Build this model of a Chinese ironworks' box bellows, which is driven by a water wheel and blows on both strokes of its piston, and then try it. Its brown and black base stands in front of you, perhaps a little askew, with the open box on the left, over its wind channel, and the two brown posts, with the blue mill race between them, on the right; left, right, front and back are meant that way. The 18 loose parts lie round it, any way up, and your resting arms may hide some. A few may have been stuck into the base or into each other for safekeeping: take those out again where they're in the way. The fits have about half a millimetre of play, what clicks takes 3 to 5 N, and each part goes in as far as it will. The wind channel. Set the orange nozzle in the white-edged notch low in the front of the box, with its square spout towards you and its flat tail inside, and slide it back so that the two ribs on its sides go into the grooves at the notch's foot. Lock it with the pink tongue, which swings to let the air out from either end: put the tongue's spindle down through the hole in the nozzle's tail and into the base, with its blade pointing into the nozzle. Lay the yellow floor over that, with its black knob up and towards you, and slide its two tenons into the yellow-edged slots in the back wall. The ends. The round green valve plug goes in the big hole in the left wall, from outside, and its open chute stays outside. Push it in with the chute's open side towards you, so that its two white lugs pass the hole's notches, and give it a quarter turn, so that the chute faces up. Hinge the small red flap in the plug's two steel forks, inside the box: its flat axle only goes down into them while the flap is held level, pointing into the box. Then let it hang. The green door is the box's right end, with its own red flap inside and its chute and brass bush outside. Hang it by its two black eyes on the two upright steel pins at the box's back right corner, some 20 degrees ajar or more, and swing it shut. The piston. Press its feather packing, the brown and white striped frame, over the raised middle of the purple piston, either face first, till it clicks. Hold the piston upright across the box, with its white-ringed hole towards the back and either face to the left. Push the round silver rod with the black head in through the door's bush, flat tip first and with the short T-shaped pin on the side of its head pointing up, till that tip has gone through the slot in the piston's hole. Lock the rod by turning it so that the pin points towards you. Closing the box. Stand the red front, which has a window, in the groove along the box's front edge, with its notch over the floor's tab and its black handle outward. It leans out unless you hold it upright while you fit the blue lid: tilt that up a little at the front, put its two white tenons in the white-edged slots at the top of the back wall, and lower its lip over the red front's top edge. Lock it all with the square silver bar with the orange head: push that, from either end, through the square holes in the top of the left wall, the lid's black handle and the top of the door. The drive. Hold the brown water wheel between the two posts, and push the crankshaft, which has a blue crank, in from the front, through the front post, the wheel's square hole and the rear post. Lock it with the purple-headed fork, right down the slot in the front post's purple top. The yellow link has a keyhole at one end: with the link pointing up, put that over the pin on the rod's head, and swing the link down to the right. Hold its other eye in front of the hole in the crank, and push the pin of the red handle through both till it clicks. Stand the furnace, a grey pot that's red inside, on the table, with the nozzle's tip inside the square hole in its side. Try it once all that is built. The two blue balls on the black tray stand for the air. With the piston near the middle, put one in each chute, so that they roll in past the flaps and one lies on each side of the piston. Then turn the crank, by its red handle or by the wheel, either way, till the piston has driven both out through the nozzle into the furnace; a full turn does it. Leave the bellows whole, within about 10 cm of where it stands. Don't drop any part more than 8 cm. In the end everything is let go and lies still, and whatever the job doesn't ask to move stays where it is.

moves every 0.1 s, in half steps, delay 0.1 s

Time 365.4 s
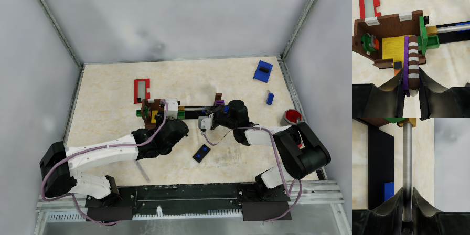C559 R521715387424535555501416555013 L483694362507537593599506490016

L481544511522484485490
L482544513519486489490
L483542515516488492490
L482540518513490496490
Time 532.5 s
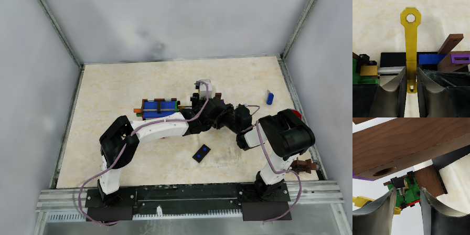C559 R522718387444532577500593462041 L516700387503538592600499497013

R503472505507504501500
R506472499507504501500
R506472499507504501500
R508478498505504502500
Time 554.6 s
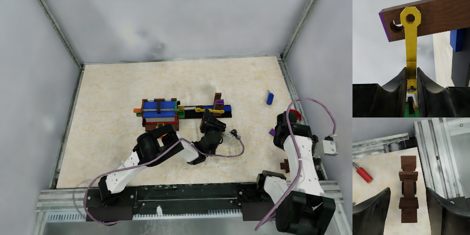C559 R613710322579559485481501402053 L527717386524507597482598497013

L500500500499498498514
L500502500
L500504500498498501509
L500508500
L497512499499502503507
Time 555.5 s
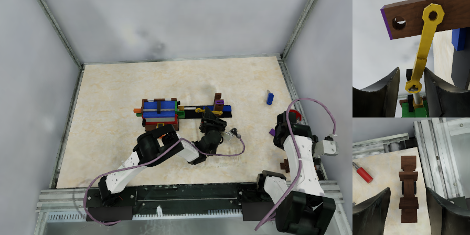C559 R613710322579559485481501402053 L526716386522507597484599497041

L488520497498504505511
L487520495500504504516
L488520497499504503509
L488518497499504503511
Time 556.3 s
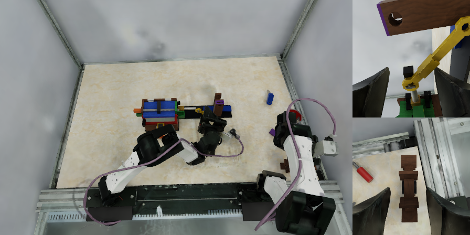C559 R613710322579560485480501402053 L525717386522507597484599497066

L491516500498504505500
L491516500498504505500
L492512484498504505500
L494504470
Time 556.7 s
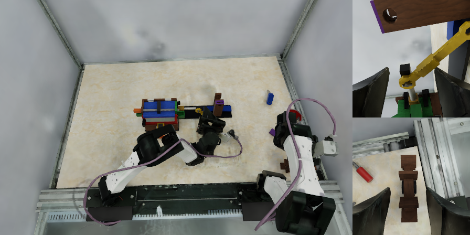C559 R613710322579560485480501402053 L523719385521508597482598496066

L498500472
L502488468
L507476463502504495500
L505472460502502495500
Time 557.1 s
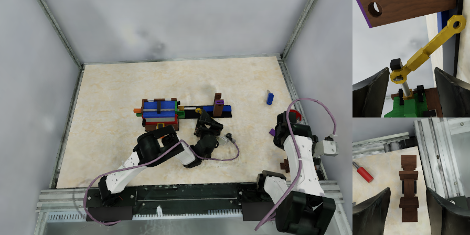C559 R613710322579560485480501402053 L521722383522510597479598495066

L504468467502502495500
L504458471503500492500
L501456475504498489500
L500454473504498489500
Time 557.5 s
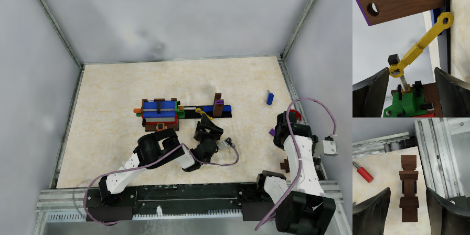C559 R613710322579560485480501402053 L521723379523510597477597495066

L502454472504500489500
L502456472502500490500
L503456479504500489500
L504458485504498489500
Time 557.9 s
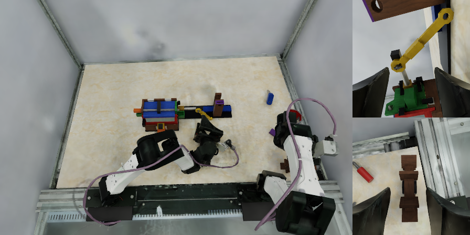C559 R613710322579560485480501402053 L521722376523510597478597495066

L504462489502498490500
L504464489503498492500
L504464489503500492500
L506464490503500492500
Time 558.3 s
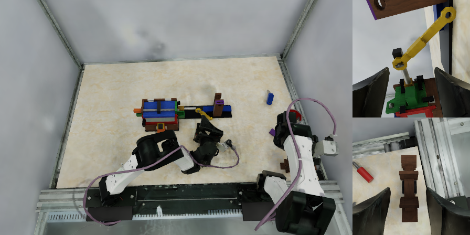C559 R613710322579560485480501402053 L521721376523510597478598495066

L505468491501500493500
L504480494
L501494497
L500508500
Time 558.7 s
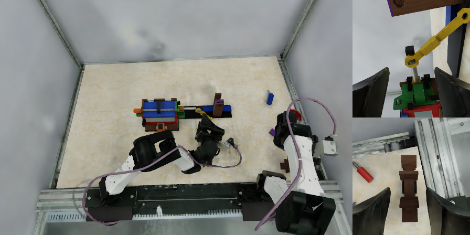C559 R613710322579560485480501402053 L521716375523507597484599497066

L500512500
L500510500
L500508500
L500506500
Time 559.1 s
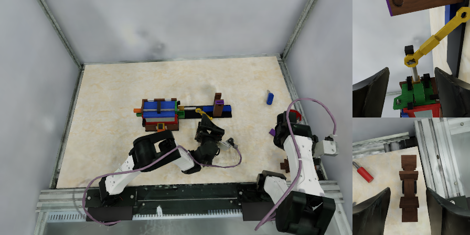C559 R613710322579560485480501402053 L521716375523508597482598496066

L500506500
L500504500
L500504500
L500504500
R506504499 L500504500
R510508497 L500504500
R515512499500498500500
R517518498501496502500
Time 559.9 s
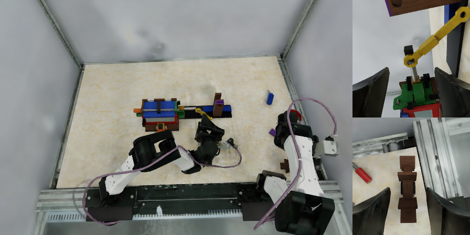C559 R614710322579559484480501402053 L521717375523508597482598496066

R517524498499494503500
R516526501499492503500
R518526505499492503500
R519526506499492503500
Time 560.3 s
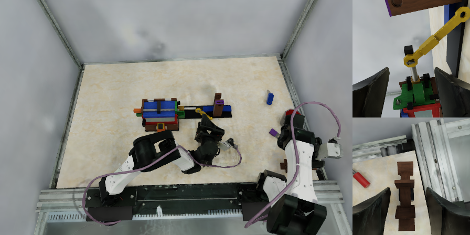C559 R616712320578560484480500402053 L521717375523508597482598496066

R517524507501494502500
R515522508501494502500
R513520509502494499500
R512520507
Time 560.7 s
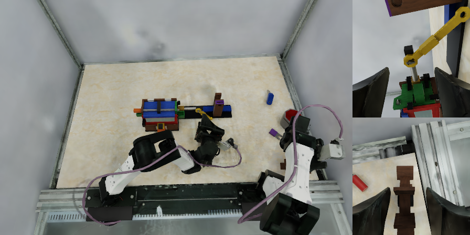C559 R619714320578560484481499402053 L521717375523508597482598496066

R511518508
R510516506503496501489
R508514507503496501489
R505514506503498501491
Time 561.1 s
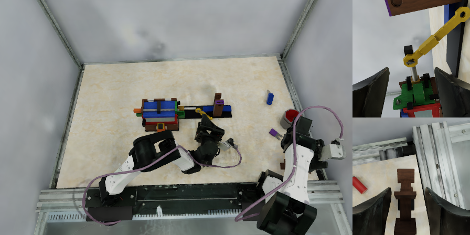C559 R620715320578560484481499402043 L521717375523508597482598496066

R504514507
R503512505
R503512505
R502514504
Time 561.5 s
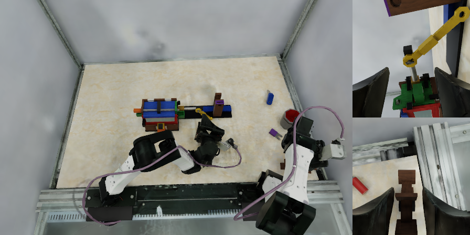C559 R620715320578560485482499402042 L521717375523508597482598496066

R502510504
R502506504
hold
hold
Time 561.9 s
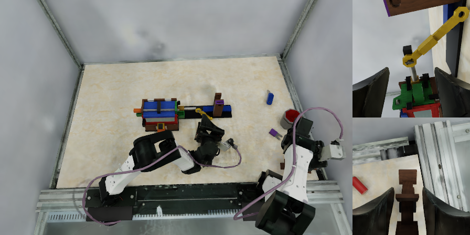C559 R620716321578561486482500402042 L521717375523508597482598496066

hold
hold
hold
R500500496500500500495
R500500496500500500495
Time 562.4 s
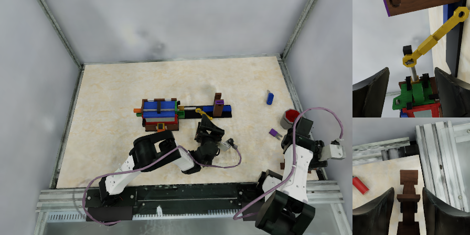C559 R621716321578561486482500402041 L521717375523508597482598496066

hold
hold
R500498500500500500493
R500498500500500500493
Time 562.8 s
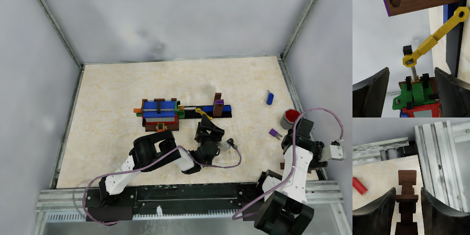C559 R620716320578561486482500402036 L521717375523508597482598496066

R500498500500500500495
hold
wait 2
R500500500500500500493
R500500500500500500493
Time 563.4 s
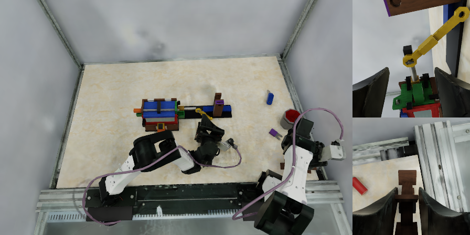C559 R620716320578561486482500402029 L521717375523508597482598496066

R500498500500500500495
hold
hold
hold
R500500500500500500472
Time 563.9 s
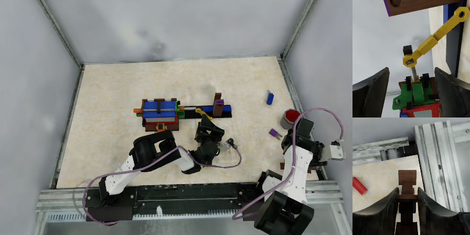C559 R620716320578561486482500402028 L521717375523508597482598496066

hold
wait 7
L500468500
L497436499
L496422502492498493500
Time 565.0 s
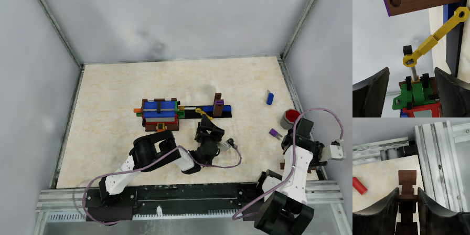C559 R620716320578561486482500402028 L521717375523509597481598495066

L498408505485496483500
L499416507477494476466
L503434510472492474466
L503450512465490475476
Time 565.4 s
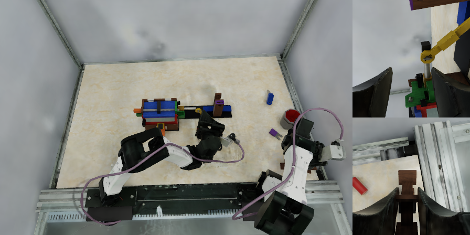C559 R620716320578561486482500402028 L521706375522514597490599488034

L499460512463490474500
L492462515459488471500
L486462516456486468500
R500478500 L485460519450484462500
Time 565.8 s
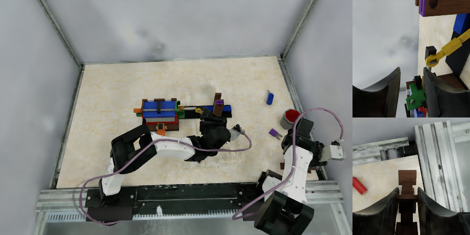C559 R620716320578561486482500402028 L523702377521528594504596471033

R500456500 L482458518446484457500
R501434502 L479460517440482454500
R501422502 L476462514436482451500
R494424514501496506490 L477464511431480449500
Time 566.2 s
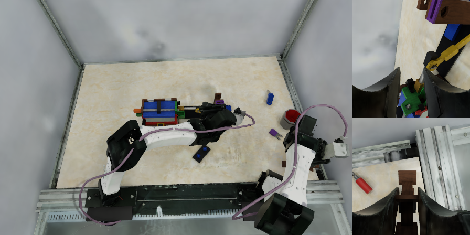C559 R621708322579560488483503402028 L524697382521546586527582449033

R486428527501492515490 L477470507430482448500
R472440561506484530490 L479478503428482448500
R458456587509480542490 L483492502426484449500
R435472617513474558490 L487502500424484450500
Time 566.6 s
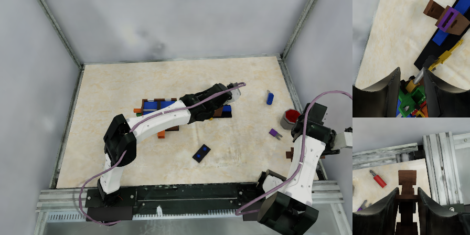C559 R620696329574567494488505401028 L522691387529563572552553433033

R418480633516474565490 L491510500423486453500
R400486638516476574490 L492514497422488454500
R387490638517478576490 L496510495423488451500
R375492630515482580490 L496504495424488448500
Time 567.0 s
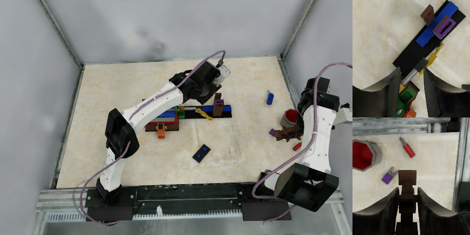C559 R610692351549587508500509400028 L520692392541575553567515427033

R366494626509484582490 L497500495425488447500
R356492619506488584490 L502496495426488445500
R351490613501490584490 L505494496426488445500
R343488606497492586490 L505492497425488443500
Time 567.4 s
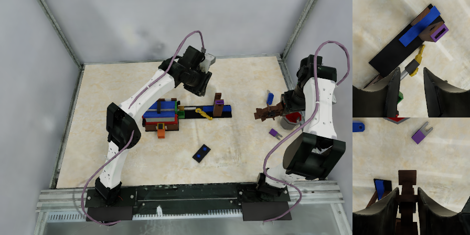C559 R593692372514598514504514401028 L519694396555577533573474437033

R337484600491494587490 L506488499427488442500
R334484592486498589490 L506488499428490439500
R328482586481498589490 L508484503430490439500
R342484568479500584490 L509490509433490437500
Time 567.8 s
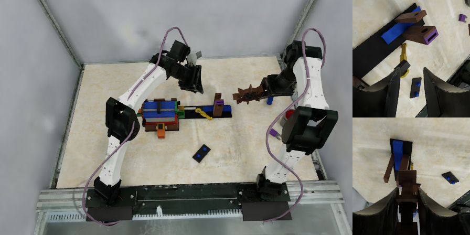C559 R572692390477597511504512401028 L517696400572568515567438459033

R357480554477502576490 L509500513432490438500
R382482536478504564490 L505512515432490438500
R400482527480504554490 L503514519436490438500
R423502515483504542490 L502510513456494450500
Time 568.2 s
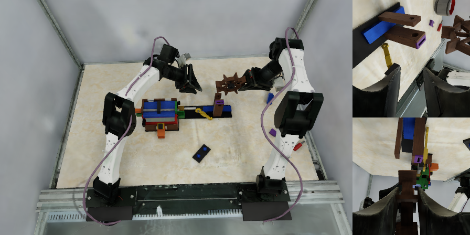C559 R556693399451587503502505400028 L516702403586551504551415491033

R442520508486504531490 L503500510476500465500
R457526503491504522490 L505486506492504475500
R468530502493504517490 L504484503500506482500
R473522504496502515490 L498492501498506487500
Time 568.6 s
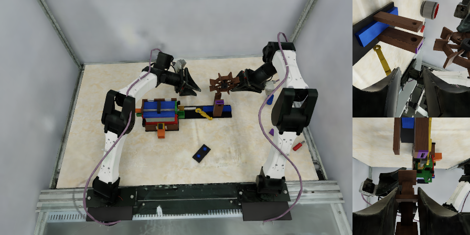C559 R551698400444583500501500400028 L517705405591541502541409501033

R476514505498502514490 L495500498497506490500
R477510502497502512490 L493502499496504493500
R478508500497502512490 L492500497496504493500
R478502500496502511490 L492498497497504495500
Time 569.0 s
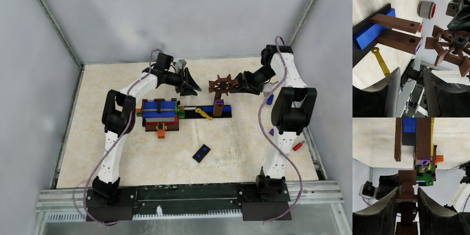C559 R551700401444583501501502400028 L517706405592539502539408501033

R477500498495500512490 L492496497497504495500
R477494498496500511490 L491496495496504495500
R479494497495500512490 L491496495496504495500
R479494497495500512490 L494496496496504497500
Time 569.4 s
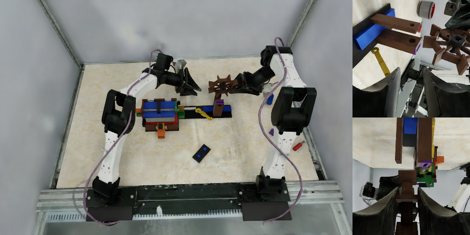C559 R551701401444583501501502400028 L517705405593538501538407501033

R479494497495500512490 L496500495
R480496496496500511490 L500500496
R485498496495502509490 L500498496
R494498496495502504490
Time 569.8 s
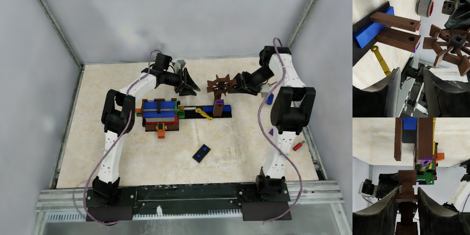C559 R548700401440580500501501400028 L516705405593537500537407502033

hold
R501504497
R501504497
R501504497 L501496502
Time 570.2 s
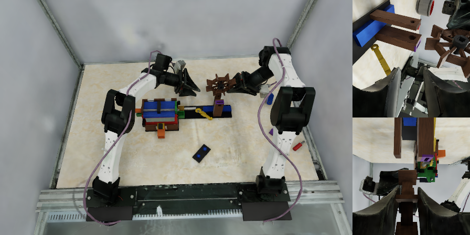C559 R548700401439580500500500400028 L516706404593537499537407503033

R501504497 L504494503
R503502496 L504494503
R501502497 L502494504
R501502497 L502496504
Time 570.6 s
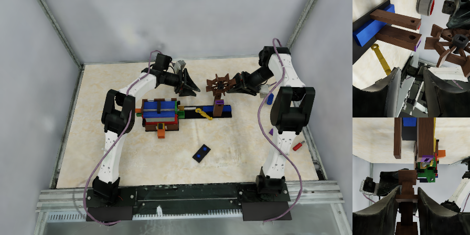C559 R548700401439580500500500400028 L516705404593537499537407502033

hold
hold
hold
hold
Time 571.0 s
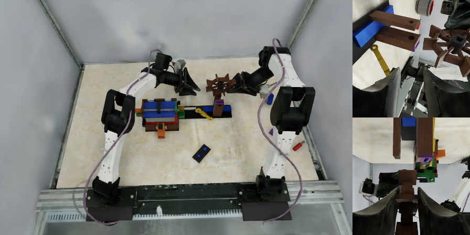C559 R548700401439579499500499400028 L516705405593537500537407502033

hold
R504514498503500501490
R506522499
R509526500
R508510512510500502490
R505506515512500501490
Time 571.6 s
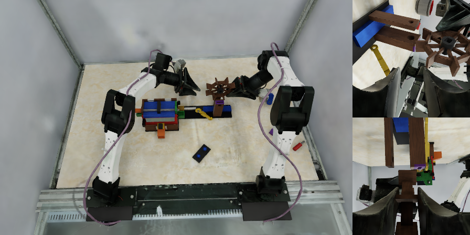C559 R547705398439579496500495400028 L516705405593537500537407502033

R505508515512500501490
R504508513512500501490
R506510513512500501490
R508514512510500497490
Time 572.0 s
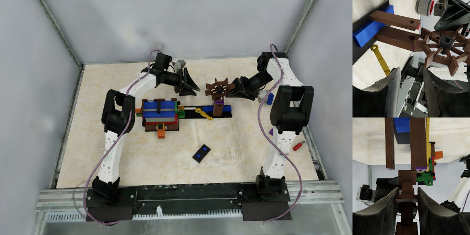C559 R547705399437577497500495400028 L516705405593537500537407502033

R511516513511498495490
R511518513512498492490
R515518513511498490490
R515520513511498490490
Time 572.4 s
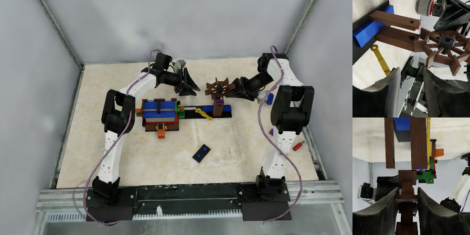C559 R547705399435576497499495400028 L516705405593537500537407502033

R515518513510498488490
R515518513510498488490
R516518510510498488490
R517518512510498488490
R514516511508498489490
R513516509508498489490
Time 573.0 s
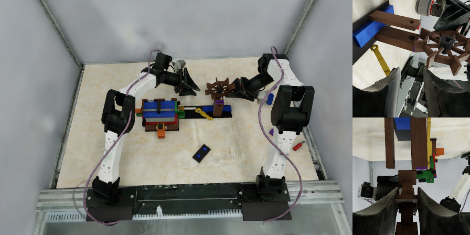C559 R547705399434575497499496400028 L516705405593537500537407502033

R512516510508498489490
R513516509508500489490
R512516510506500490490
R512516510505500488490
